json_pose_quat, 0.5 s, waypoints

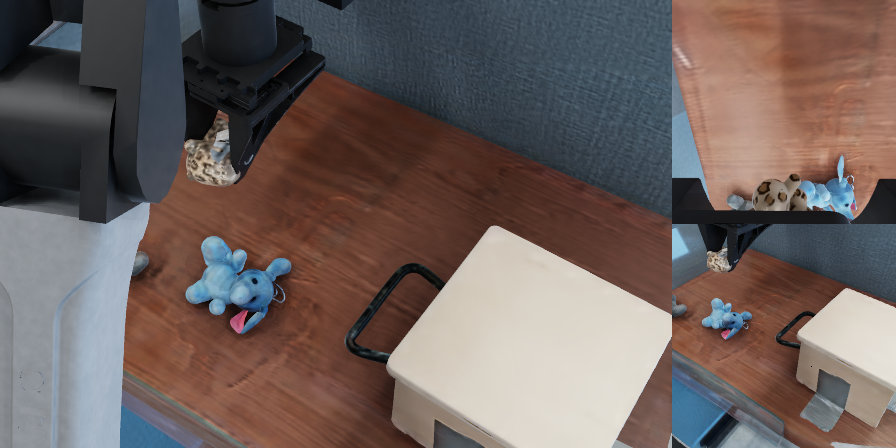R 352 155 94, -2 -1 -100, -6 -100 1, 42. Camera 0 -178 600, 53 33 -78, 52 -85 0
{"arm": {"position": [0.352, 0.155, 0.094], "rotation": [0.006, 0.999, -0.032, -0.011], "gripper": 0.042}}

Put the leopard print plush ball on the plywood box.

{"arm": {"position": [0.314, -0.044, 0.138], "rotation": [0.004, 1.000, -0.028, -0.005], "gripper": 0.036}}
